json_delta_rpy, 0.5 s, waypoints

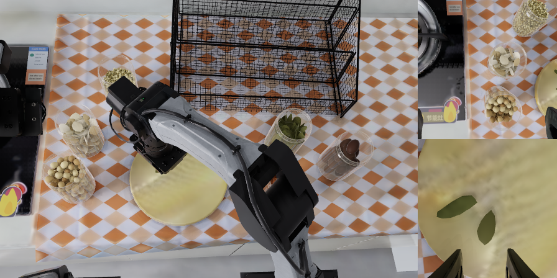R 272 43 68, -2 -1 -100, -71 -71 2, 36. L 276 270 300, 44 -2 -90, -1 -100 2, 97. Camera -2 6 878, 37 -8 -93, -3 -100 7

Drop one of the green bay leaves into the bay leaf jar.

{"right": {"position": {"x": -1.1, "y": -3.0, "z": -40.1}, "rotation": {"roll": -0.2, "pitch": -0.4, "yaw": 0.0}, "grip": 0.36}, "left": {"position": {"x": -0.1, "y": 0.0, "z": -0.7}, "rotation": {"roll": 0.0, "pitch": 0.2, "yaw": 0.0}, "grip": 1.00}}
